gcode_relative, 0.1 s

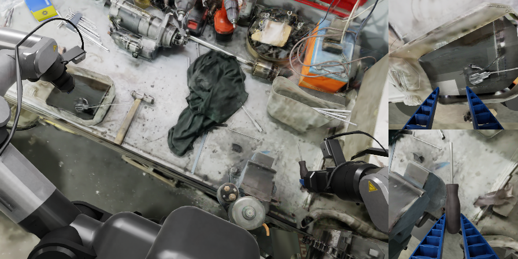R 351 -253 154, 4 29 -96, 49 -84 -24, 23. L 336 570 102, 4 14 -99, -25 -96 -15, 45. Camera 141 10 996, 25 11 -96, 40 -92 0

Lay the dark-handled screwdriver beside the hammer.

T1 G91 G1 X1.7 Y0.5 Z4.3 A0.3 B-0.4 C-0.1 S0.0
T2 G91 G1 X0.0 Y0.0 Z0.0 A0.0 B0.0 C0.0 S45.8
